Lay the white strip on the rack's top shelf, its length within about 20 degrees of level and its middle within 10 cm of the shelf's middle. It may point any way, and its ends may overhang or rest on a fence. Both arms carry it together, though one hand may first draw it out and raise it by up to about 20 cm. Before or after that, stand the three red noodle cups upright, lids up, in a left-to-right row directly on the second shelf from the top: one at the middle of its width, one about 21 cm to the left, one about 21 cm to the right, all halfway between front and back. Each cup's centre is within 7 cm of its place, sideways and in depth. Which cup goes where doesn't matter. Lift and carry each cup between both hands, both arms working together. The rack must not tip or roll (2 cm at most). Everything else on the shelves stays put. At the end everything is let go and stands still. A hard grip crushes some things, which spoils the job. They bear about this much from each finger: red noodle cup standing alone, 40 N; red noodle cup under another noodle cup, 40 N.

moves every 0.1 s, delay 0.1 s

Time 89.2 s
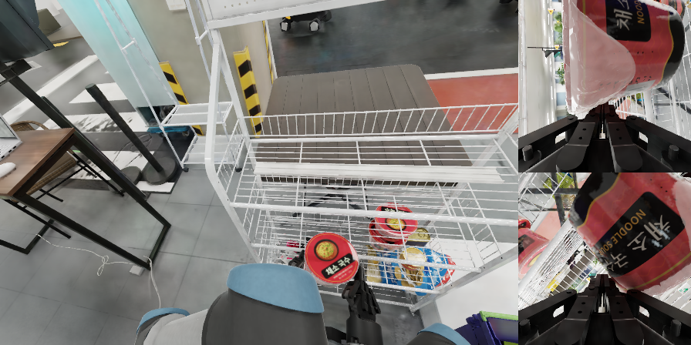C549 R536667293520507598436425519002 L502667307550525583487597478001

R490491523501496501498 L491495515500496500499
R490492525501495500498 L491496516500496501499
R490492526500495500498 L490496517500496501499
R491493524500495500498 L491497516500496501499
R490494524500495500498 L491498516500496501499
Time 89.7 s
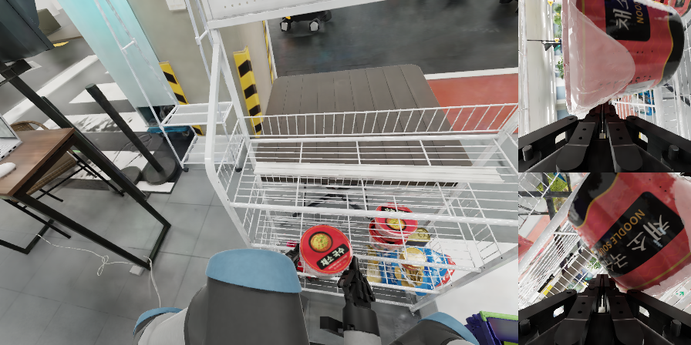C549 R533664299516507598436425516002 L499665311547525585488597478001

R490495525500495500498 L491499516500495501499
R490496525501495500498 L491499517500495500499
R489497526500495500498 L490500518500495500499
R489498527500495500498 L490500518500495500499
R489498527500495500498 L490500518500495500499
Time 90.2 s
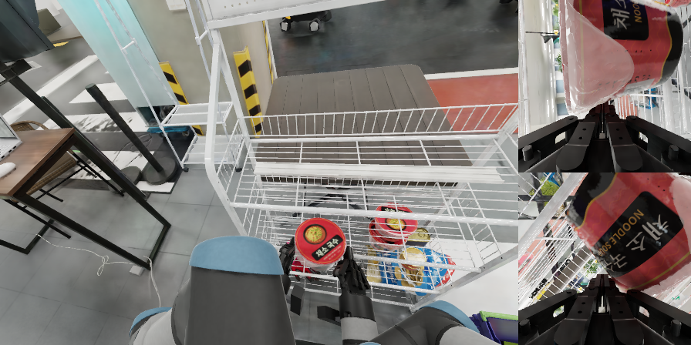C549 R531663306512507599435425513002 L496664316543525587489597478001

R490499525500495500498 L491500517500496501499
R490499524500495500498 L491501517499496501499
R490500525500495500498 L491501517499496501499
R490501525500495500498 L491502517499495501499
R489501526500495500498 L490502518500495501499
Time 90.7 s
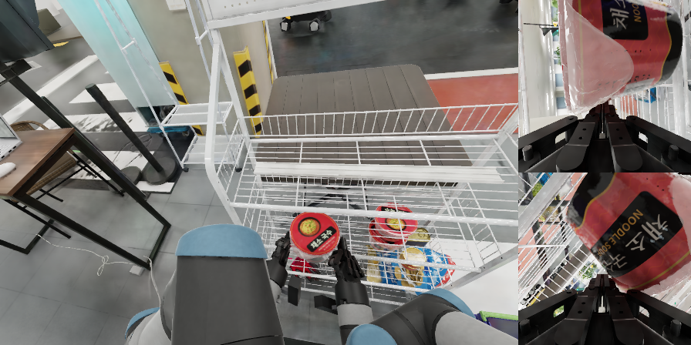C549 R528662312507507600435425509002 L493663321539525589490597477001

R489502526500495500498 L490502518500495500499
R489502526500494500498 L490502518500495500499
R489502527500494499498 L490503518500495500499
R489502527500494499498 L490503518500495500499
R491501522500495499498 L492503515500496501499
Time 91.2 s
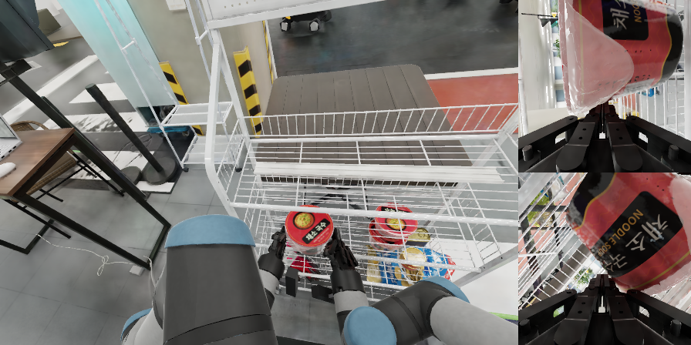C549 R525662319502507600435424506002 L489663326534525591491597476001

R491502522500496500498 L492503515500496501499
R491502522500496500498 L492504515500496501499
R490503524500495500498 L491504516500496501499
R489503525500495500498 L491504517500495501499
R489504526500495500498 L491505518499495501499
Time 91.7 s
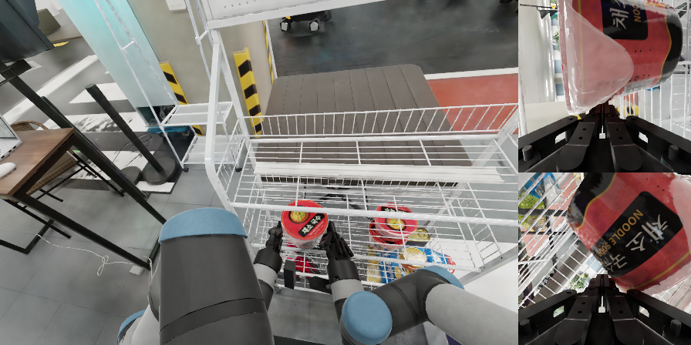C549 R523662325497506600434425503002 L487663330530525592492597476001

R489504526500495500498 L490505518499495501499
R489504526500494500498 L490505518499495500499
R488504526500494500498 L490505518500495500499
R491503521500495500498 L493504514500496500499
R491503521500496499498 L493504514500496500499
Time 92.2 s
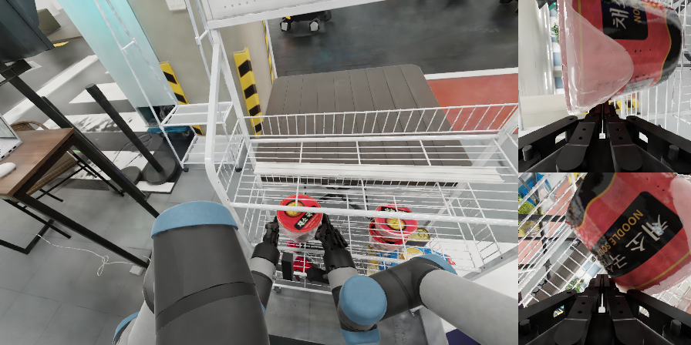C549 R520663332492506599435424500002 L484664335525525594494597476001

R491504521500496499498 L492505514500496501499
R490504522500495499498 L492506515499496501499
R489505523500495500498 L491507516499496501499
R489505523500495500498 L491507517499496501499
R489505523500495500498 L492507516499496501499
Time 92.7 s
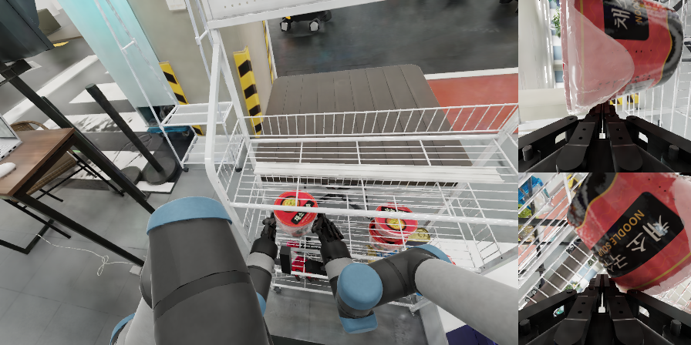C549 R518663338488506599434425497002 L481664339521525595495597476001

R490504521500495500498 L492507515500496501499
R491504520500496500498 L493507514500496501499
R491504518500496500498 L494507512500496501499
R492504516500496500498 L494507511499497501499
R494506513500497500498 L496509509
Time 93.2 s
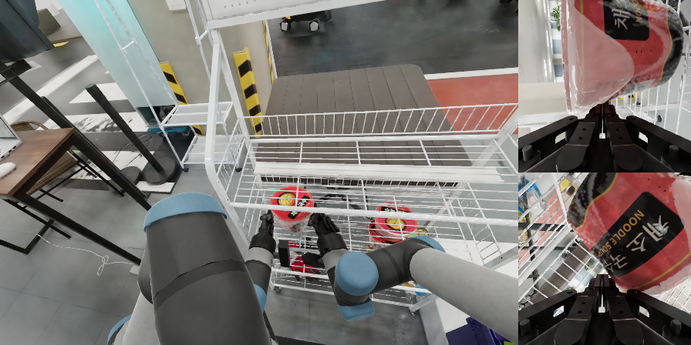C549 R515664343484506599435424494002 L479665343517525595496597476001

R495508509 L497511506
R497510506 L499513504
R498511504 L500514503
R498511503 L500513502
R498510503 L500513502
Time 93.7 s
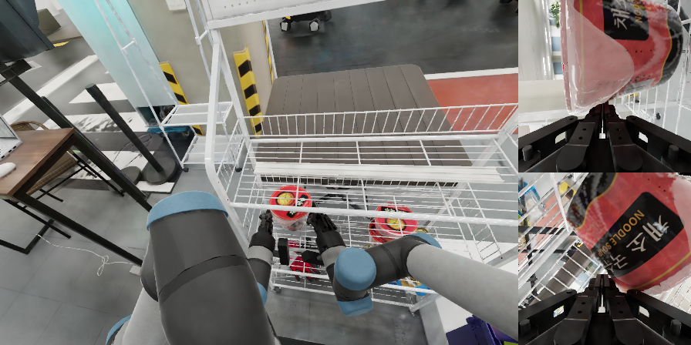C549 R514666345482506598435424493002 L478667345516525595496597475001

R498509503 L500512501
R498509502 L500511501
R498509502 L501511501
R499508502 L501510501
R499508502 L501510501
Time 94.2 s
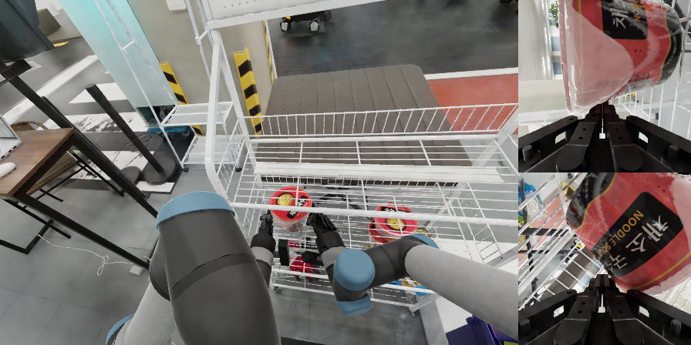C549 R514668345482506598435424493002 L478669345516525595496597475001

R499508501 L501509501
R498508501 L501509501
R498508501 L500509501
R498508501 L500509501
R498508501 L500509501
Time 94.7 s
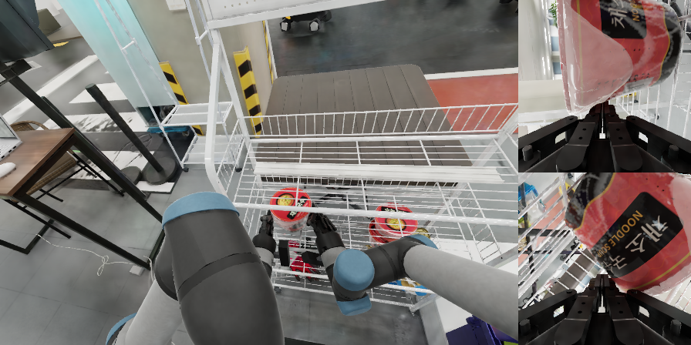C549 R514669346482506598435424493002 L478670345516525595496597475001

R498508500 L501508501
R498508500 L501508501
R499508500 L501508501
R499508500 L501508501
R499507500 L501507501
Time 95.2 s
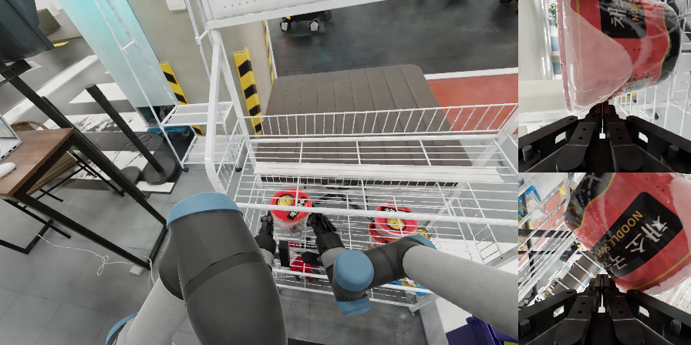C549 R514670346482506598435424493002 L478671345516525595496597475001

R498506500 L500506501
R498506500 L500506501
R498505500 L500505501
R498505500 L500505501
R498505500 L500505501
R498504500 L500505501
R498504500 L500505501
R498504500 L500505501
R498504500 L500505501
R498504500 L500504501
R498503500 L500503501
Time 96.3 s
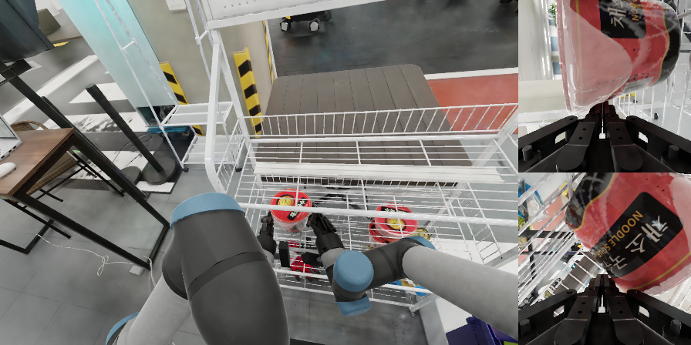C549 R514671346482506598435424493002 L478672345516526595496597475001

R498503501 L500503501
R498503501 L501503501
R499503501 L501503501
R498502501 L500503501
R498502501 L500503501
R498502501 L500503501
R498502501 L500503500
R498502501 L501503500
R498501501 L501503500
R498501501 L500503500
R498501501 L500503500
R498501501 L501503500
R498501501 L501503500
R504501501 L495502500
R510500501 L489502500
R514500501 L485501500
R516499496499501499498 L486502494500501502499
R516499492 L490502488501502503499
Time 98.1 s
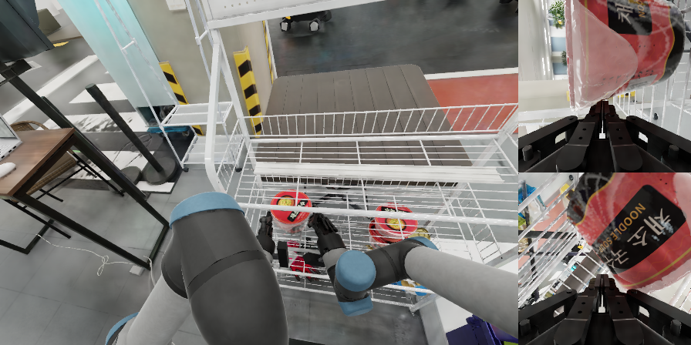C549 R516671346482506598435424493002 L476672345516526595496597475001

R515498487499502498498 L494503483501502504499
R514499484499503498498 L497503479501503504499
R514499483499503497498 L499503477501503505499
R514499482499504497498 L500503476501504505499
R514499482499504497498 L501503476501504505499
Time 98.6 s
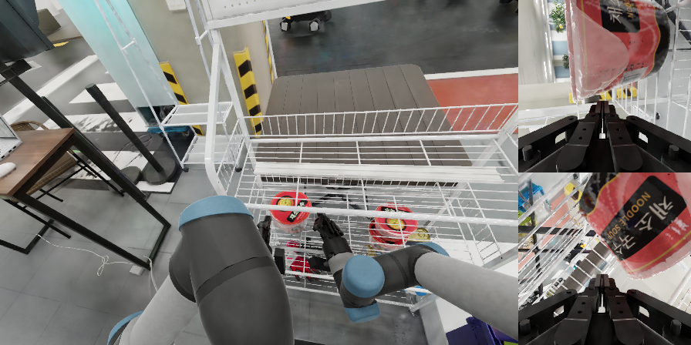C549 R519671342483508598434425495002 L475672340518525595493597476001

R514498481499504498498 L501503475501504505499
R511499486499503498498 L501503481501503504499
R511499485499503498498 L501503481501503504499
R511500484499503498498 L502504481502503504499
R512500482499503498498 L503504479502503505499
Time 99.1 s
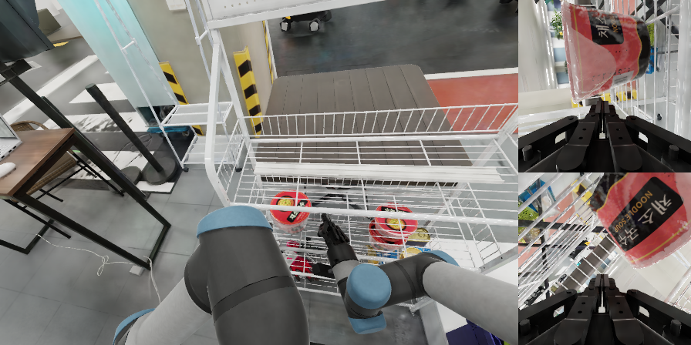C549 R523671337487509599432427498002 L476672333521524595489597478001

R513500480499503498498 L503505478502504505499
R514500480499503498498 L504505477502504505499
R514500479499504498498 L504505476502504505499
R512500484500503498498 L503504481501504505499
R513501484500503498498 L503504482501504505499
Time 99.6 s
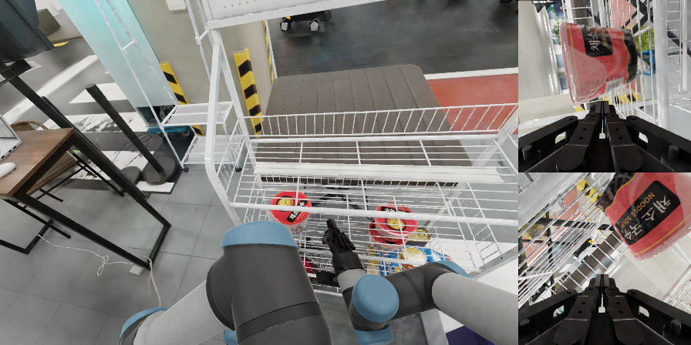C549 R526671331490510599430428500002 L478673327524523594484597480001

R513501483500503498498 L504505483502504505499
R513502482500503498498 L505506482502504505499
R514502480499504498498 L506506481502504505499
R515502480499504498498 L506506481502504505499
R515503480499504498498 L507507482502504505499
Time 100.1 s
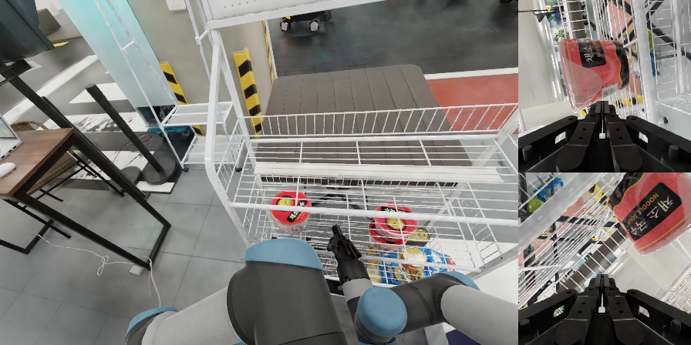C549 R529671325493511599429430502002 L479674321527523593480596483001

R515504480500504498498 L508508483503504505499
R515504480500504498498 L509508484503504505499
R515504480500504498498 L510509484503504504499
R515505480500504498498 L511509486503505504499
R515506480500503499498 L512510487503505504499
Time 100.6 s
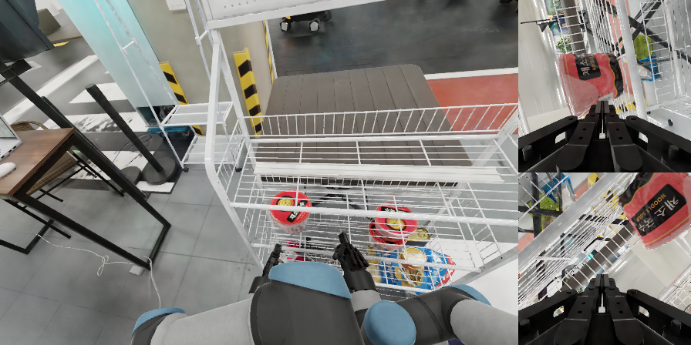C549 R533673319496512599428431505002 L482676316531521593475596486001

R515507480500503499498 L513511489503505504499
R513506484500503499498 L512510491503504504499
R514507484501503499498 L513511493503504504499
R514507485501503499498 L514512494504504504499
R515508484501503499498 L515513494504504504499
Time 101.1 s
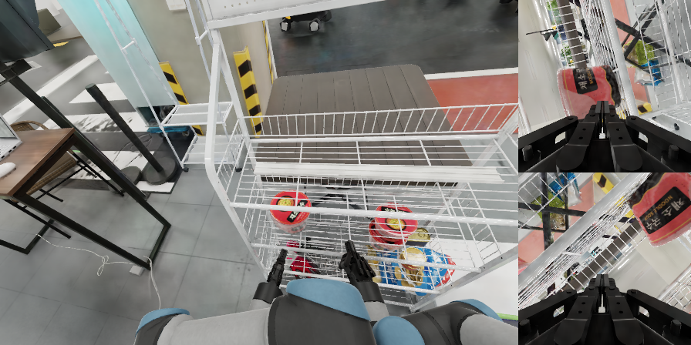C549 R536674313499512599427432507002 L486678312535520592472595490001

R516509483501504499498 L516514494504504504499
R516511483500504499498 L517514494504504504499
R516511483500504499498 L517514495504504504499
R516512484500504499498 L518514495504504504499
R517513485500504499498 L518514495504504504499
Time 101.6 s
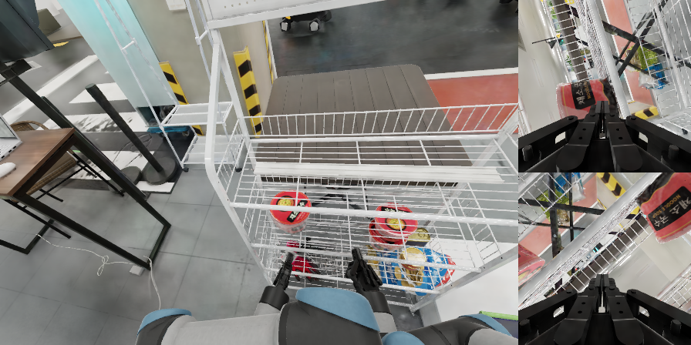C549 R540677308502510599427432509002 L492682311538517591468595496001

R518514485500504499498 L519515495504503504499
R518515486500504499498 L519515495504503504499
R519515486500503499498 L519515495504503504499
R517513488500503499498 L516513496504503503499
R517514489500503499498 L516513496504503504499
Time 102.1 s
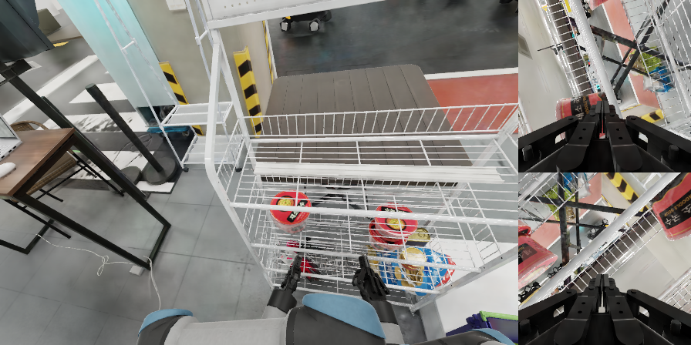C549 R545680303505510599427433511002 L497685309541515590465594501001

R517514490500503499498 L517514497504503504499
R518516491500503499498 L518514497504502504499
R519516491500504499498 L519515497504502504499
R519517491500504499498 L519515497504502504499
R516514493500503499498 L515513497504502504499
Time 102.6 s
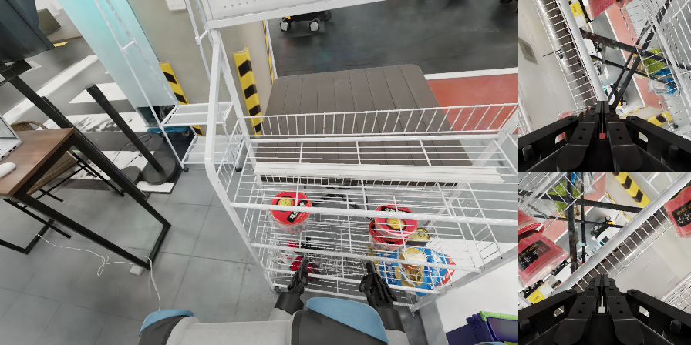C549 R549684300508510599427433512002 L503689308543513589462592505001

R516514494500503499498 L515513498504502504499
R517514495500503499498 L516513498504501504499
R518516495500503499498 L517514499504501504499
R520517495500503499498 L518515499504501504499
R518515496500503499498 L516514499504501504499
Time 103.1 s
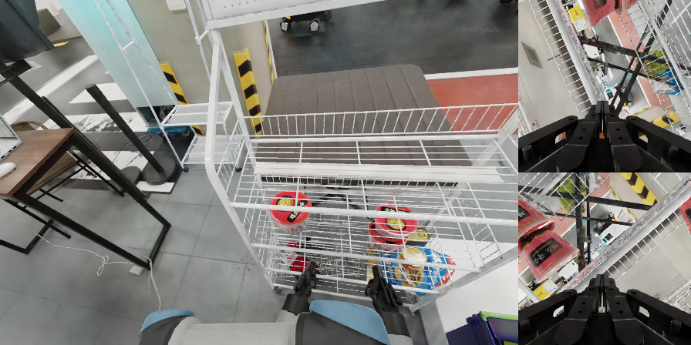C549 R554688299511509599426434514002 L508692307545510589460591510001

R518515497500503499498 L517514501504501504499
R519515498500503499498 L518513502504501505499
R520515499501503499498 L519514503504501505499
R521515499501503499498 L519514504505501505499
R519513499 L516513504504501504499
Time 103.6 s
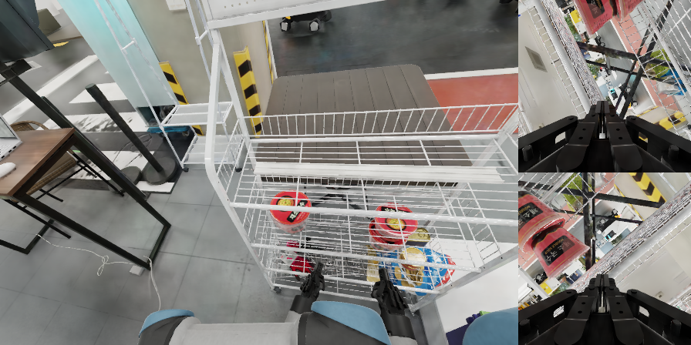C549 R559692298514508599426434516002 L514695307546508589457589514001

R519513500 L515513506504501504499
R519513501500503499498 L516512508504501504499
R520513503 L516513509504501505499
R521513503500503499498 L517513510504501505499
R519512503 L515512509504501505499
